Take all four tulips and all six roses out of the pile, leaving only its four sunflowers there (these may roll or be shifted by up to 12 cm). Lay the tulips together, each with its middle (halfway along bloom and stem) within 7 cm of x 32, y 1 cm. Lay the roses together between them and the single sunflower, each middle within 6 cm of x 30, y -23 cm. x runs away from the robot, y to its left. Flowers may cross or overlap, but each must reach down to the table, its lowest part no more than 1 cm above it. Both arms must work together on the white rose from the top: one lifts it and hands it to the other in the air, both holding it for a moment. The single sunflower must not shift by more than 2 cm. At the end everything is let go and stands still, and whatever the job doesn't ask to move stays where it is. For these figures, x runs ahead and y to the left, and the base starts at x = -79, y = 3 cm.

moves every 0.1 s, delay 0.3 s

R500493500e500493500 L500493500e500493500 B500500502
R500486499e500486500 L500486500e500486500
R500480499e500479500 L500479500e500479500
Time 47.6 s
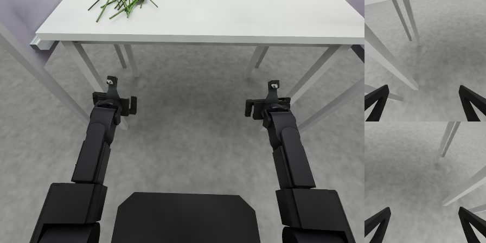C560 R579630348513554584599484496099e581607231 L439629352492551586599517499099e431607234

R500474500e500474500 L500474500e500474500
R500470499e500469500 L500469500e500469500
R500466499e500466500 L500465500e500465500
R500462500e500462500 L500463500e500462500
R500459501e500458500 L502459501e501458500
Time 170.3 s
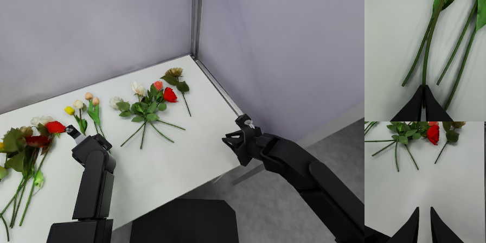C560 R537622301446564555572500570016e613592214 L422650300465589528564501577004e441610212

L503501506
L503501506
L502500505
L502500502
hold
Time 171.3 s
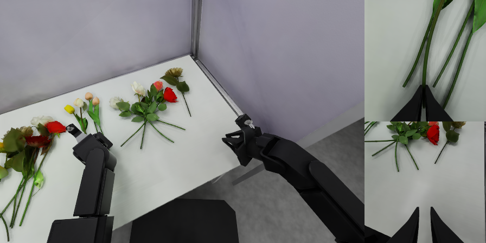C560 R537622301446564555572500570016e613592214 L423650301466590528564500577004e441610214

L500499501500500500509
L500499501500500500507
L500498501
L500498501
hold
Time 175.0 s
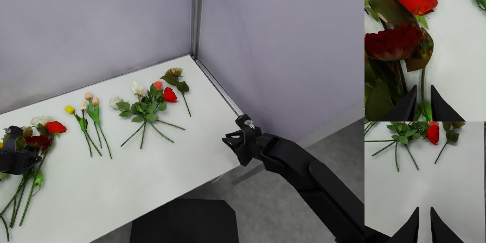C560 R537622301446564555572500570016e613592214 L375645292507593537599499484019e382569204

L498497501
L498497501
L499498501
hold
hold
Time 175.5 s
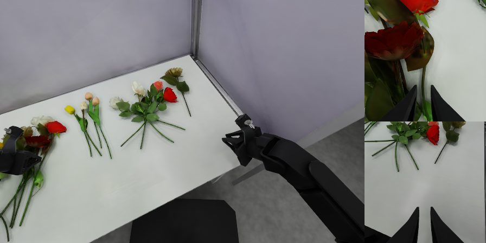C560 R537622301446564555572500570016e613592214 L374645291507593537599499484019e382569204

L500500500
L500502500
L501506499
L501510498
L503513497500501499500
L503515497
L503515497
L503515497
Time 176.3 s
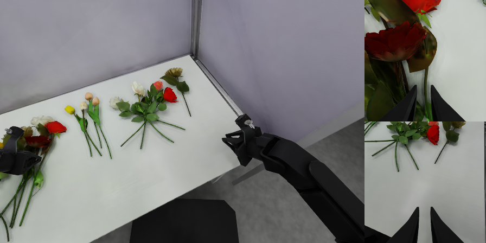C560 R537622301446564555572500570016e613592214 L374647292506592538598501482019e382569205

L505514497
L506513497
L507511496
L507512494
L508511493
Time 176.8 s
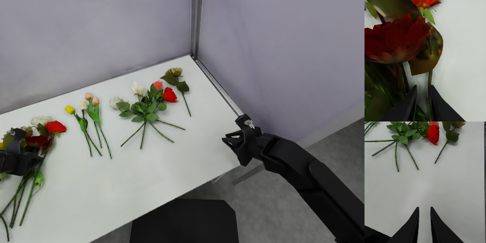C560 R537622301446564555572500570016e613592214 L372649293506592538598502481019e382570207

L508511492498499498500
L508511492498499498481
L508511493498500498481
L508511492498499498493
L507511492
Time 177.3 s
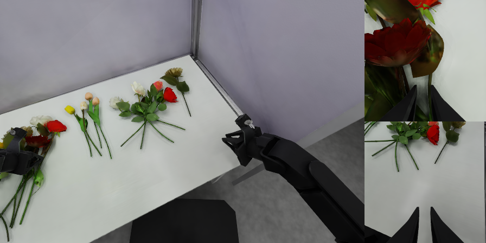C560 R537622301446564555572500570016e613592214 L372649293506592539598502481007e382570207

L507511492
L507510492
L510510492
L512509492499498498500
L519505493500497498500
L525501493501497497500
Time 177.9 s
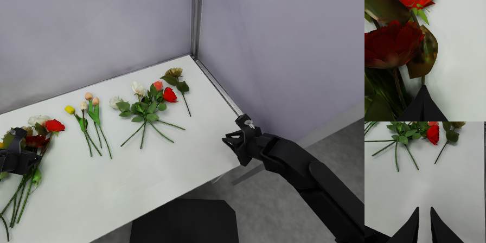C560 R537622301446564555572500570016e613592214 L372650294506592539598502482000e382571206

L528493491502498497500
L526483492503498497500
L521471498506500497500
L517465502507501498500
L512473500505501499500
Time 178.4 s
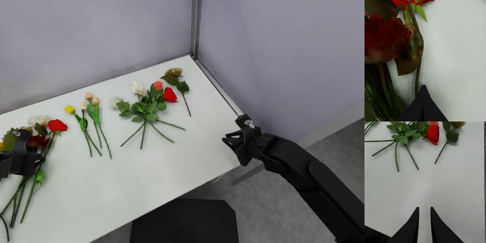C560 R537622301446564555572500570016e613592214 L379648291504591540599501488000e385572202

L510481498503501499500
L507491497
L505495497
L504498496
L503498496
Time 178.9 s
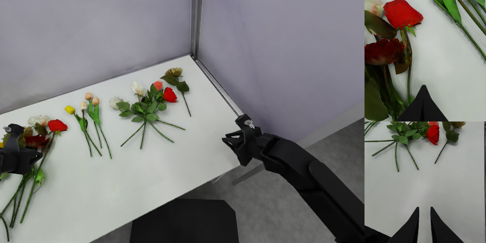C560 R537622301446564555572500570016e613592214 L383637293505588546599501487000e385571196

L503498496
L503499496
L503499497
L502499499
L502500499
hold
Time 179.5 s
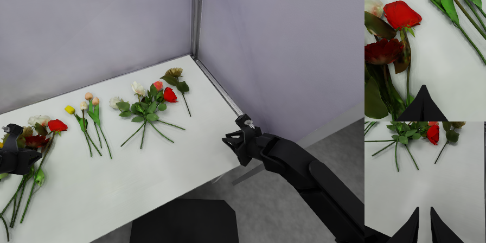C560 R537622301446564555572500570016e613592214 L383637292506588546599501487000e385571196

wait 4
L493500500498500500522
L486501499496500500522
L476504501494500501517
L468508502493500503500
L472508507495500503500
L480510506497500502500
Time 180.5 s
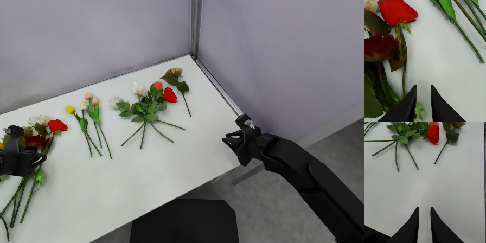C560 R537622301446564555572500570016e613592214 L382639289508590542599497486021e385570197

L488509504
L491506504
L493500506
L494498506
L494497506
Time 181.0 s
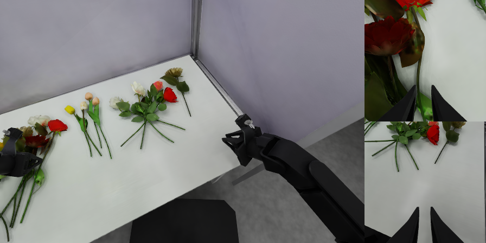C560 R537622301446564555572500570016e613592214 L376645290507593537599497487021e383569201

L495497506
L495496506
L495496506
L495496504
L495497502
L497498502
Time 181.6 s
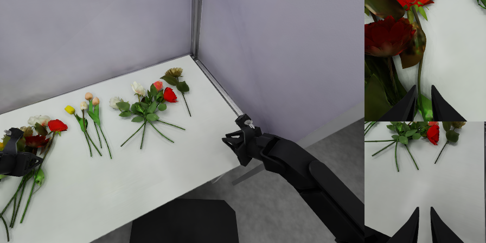C560 R537622301446564555572500570016e613592214 L376645291507592537599498487021e383570202

L499498501
hold
hold
L500501500
L500503500
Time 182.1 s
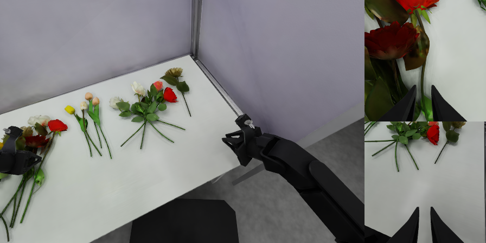C560 R537622301446564555572500570016e613592214 L375644291506593537599499486021e382569203

L500506500500501500500
L500509501
L500512500499501500500
L501513500
L501514499
L502514499500500499500
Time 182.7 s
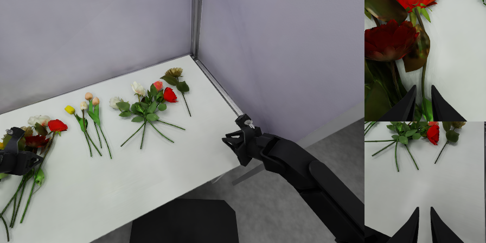C560 R537622301446564555572500570016e613592214 L374647292506593537599500484021e382570204

L502511499
L503509499
L503507499
L504506499
L505505499
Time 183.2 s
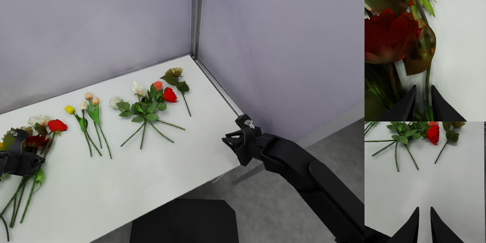C560 R537622301446564555572500570016e613592214 L373651292505593537599501483021e382571207

L506504499
L506503499
L506503499
L505503499
L504502500
L503501500
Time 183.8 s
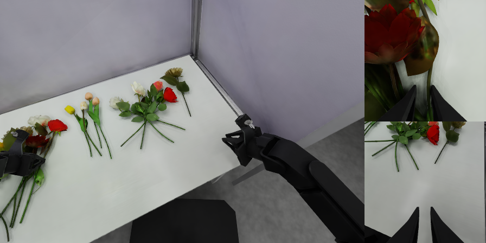C560 R537622301446564555572500570016e613592214 L373652292505593537599501483021e382571207

L503501500
L503501500500500499479
L503501500500500499479
L501501500500500500492
hold
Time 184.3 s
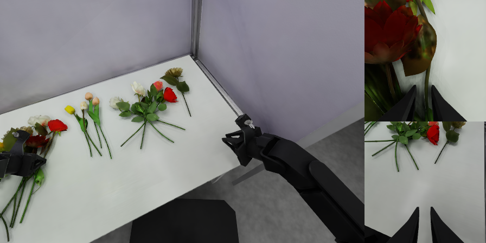C560 R537622301446564555572500570016e613592214 L374652292506593537599500483009e383571207

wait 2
L503500499500499500496
L505499499
L511495499502498499496
L515492498502496499496
L518482497504498498496
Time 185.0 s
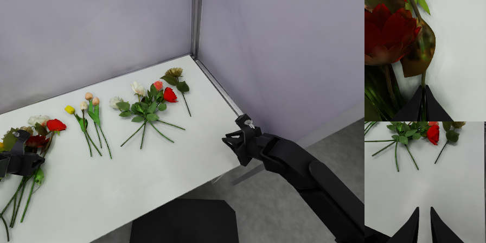C560 R537622301446564555572500570016e613592214 L374652293505592538599501485005e383572206

L517472499505500498496
L511466500506500500496
L512464501506501499496
L511473498504501499496
L507481499503501500496
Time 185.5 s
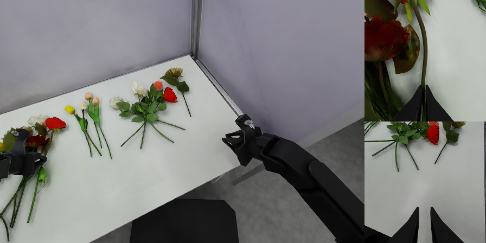C560 R537622301446564555572500570016e613592214 L379645293504590543599500490004e385573201

L504490498
L503495497
L502497496
L501497496
L501497496
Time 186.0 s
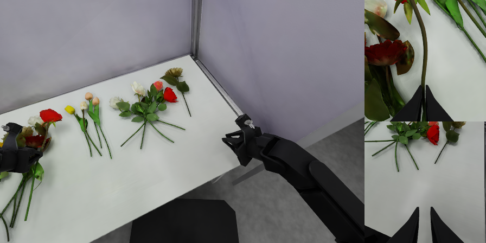C560 R537622301446564555572500570016e613592214 L382638293505588546599500489004e386571197

L501497496
L501498497
L500498500
L500498500
hold
hold
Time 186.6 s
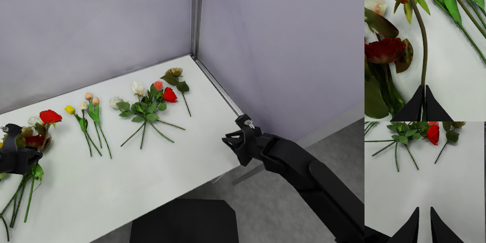C560 R537622301446564555572500570016e613592214 L382637292505588546599500489004e386571196

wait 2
L504499504
L509498508500498500496
L523497520500496500496
L538497530500495499496
L554492545501493498496
L559490551501491499496
L568489558502492498496
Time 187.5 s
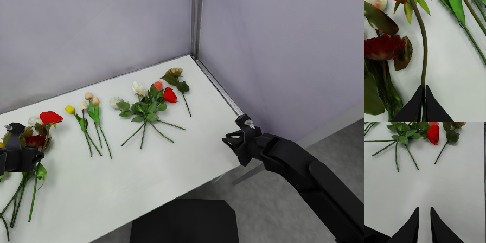C560 R537622301446564555572500570016e613592214 L388638295501591543600500498004e390577200

L569489557501491498496
L568489557501491498496
L568489557501491498496
L565492555500490498496
L563495553498490498496
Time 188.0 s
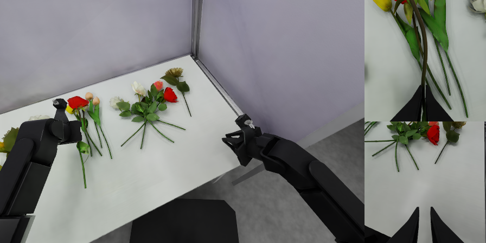C560 R537622301446564555572500570016e613592214 L416636316492592537598501520004e408596221

L556502546496492498496
L550505541496493498496
L534513530495494499496e528494541
L528518524494497498496e520493533
L514521515494499499496
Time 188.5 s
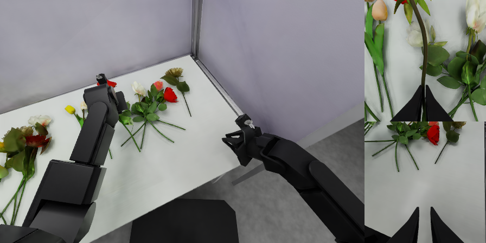C560 R537622301446564555572500570016e613592214 L445634338488594533592499538004e431604247

L509521510496500499496
L505516505497500500496
L504511505
L503503507
L504499507
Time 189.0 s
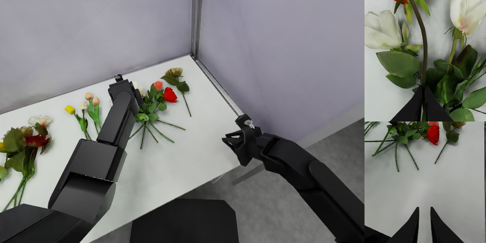C560 R537622301446564555572500570016e613592214 L452645342489596524591500541004e439603256

L503496508
L503496508
L503495508
L503494508
L503494508
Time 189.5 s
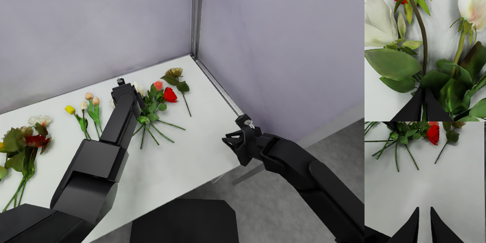C560 R537622301446564555572500570016e613592214 L452647342489596524591501541004e440603257

L503494508
L502495506
L501498502
hold
hold
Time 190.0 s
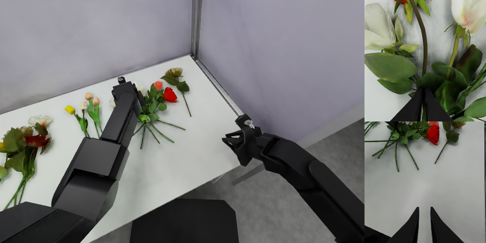C560 R537622301446564555572500570016e613592214 L453646344489596525591500541004e440603258

hold
hold
L500499500500501500514
L500499500500501500507
hold
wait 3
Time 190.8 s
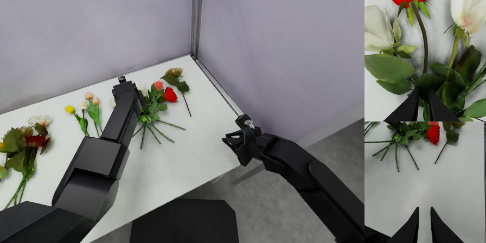C560 R537622301446564555572500570016e613592214 L453646344489596525591500540012e440602258

L499497500
L499495500
L499489500
L498485499
L494479496
L490477491502499502500
L478480479502498503507
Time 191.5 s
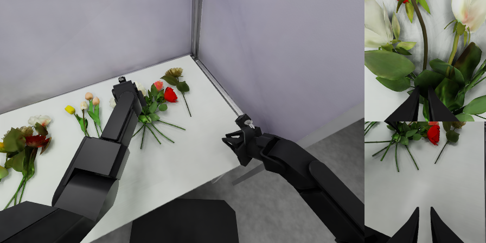C560 R537622301446564555572500570016e613592214 L454645342491597522591499541012e439603257

L471487467502499503507
L461496451501498504505
L456497444501496503500e461502445
L452496440502496503500e459497439
L452495440503498504500
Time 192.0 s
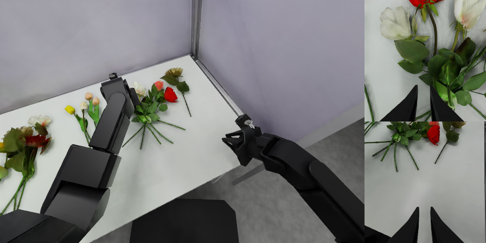C560 R537622301446564555572500570016e613592214 L448636333490596525591498542017e432603248

L455496438502497503500
L456496438502497503500
L454495439502497503500
L453495438501497503500e468470433
L453494438501497504500e471464434
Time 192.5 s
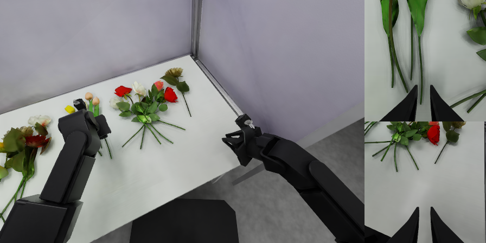C560 R537622301446564555572500570016e613592214 L426636305487595528588498548017e416601219

L452493438501497505500
L456494438501497503500
L455495438500497504500
L453494438500497504500
L454494438500496504500
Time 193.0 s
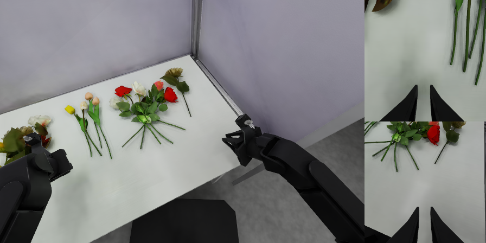C560 R537622301446564555572500570016e613592214 L404636276484594531585497553017e406586187

L454496438499496504500
L457499438499496503500
L461506442498495503500
L468511446497495501500
L478514462498496500500
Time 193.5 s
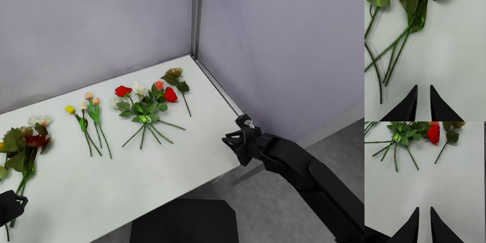C560 R537622301446564555572500570016e613592214 L383633252479591536584497554017e406569163

L482515469497496501500
L492516481497498500500
L496515487497498500500
L499512492
L501510494
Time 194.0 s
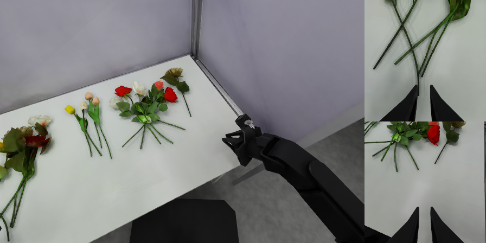C560 R537622301446564555572500570016e613592214 L372638238476591535581499559017e409561156

L501505497
L501503499
L501502499
L501502499
L501502498
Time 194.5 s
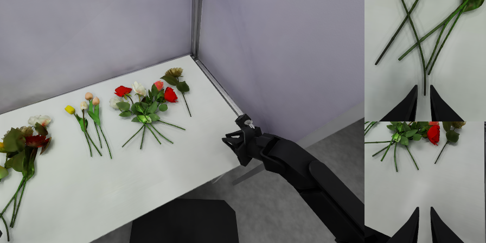C560 R537622301446564555572500570016e613592214 L372641236476591533580500559017e409562156

L501502498
L501502498
L500500499
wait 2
L500501500
L501502501
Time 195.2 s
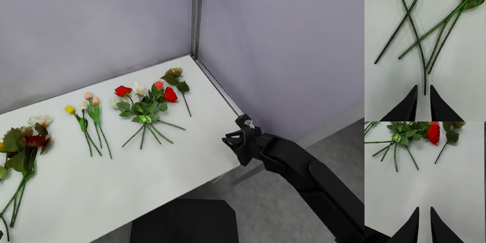C560 R537622301446564555572500570016e613592214 L372642236476591532581500559017e409562156

L502506501
L502509501
L502512500
L502512500
L502511499
L501511499
L499509498
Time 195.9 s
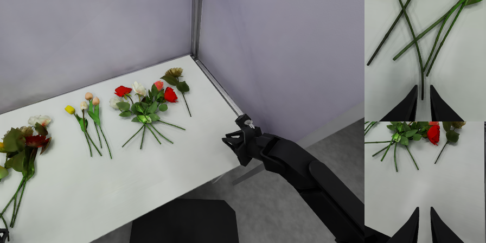C560 R537622301446564555572500570016e613592214 L373646236476591533581500559017e410565158

L499508498
L498505498
L499503498
hold
hold
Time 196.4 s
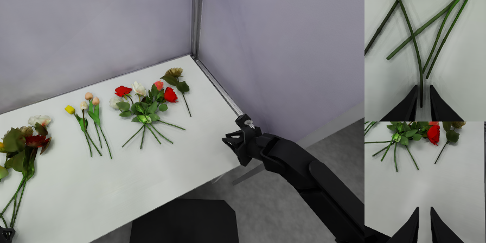C560 R537622301446564555572500570016e613592214 L373651236476591532580500559017e410567159

L500500500500500500483
L500500500500500500483
L500499500500500500494
hold
hold
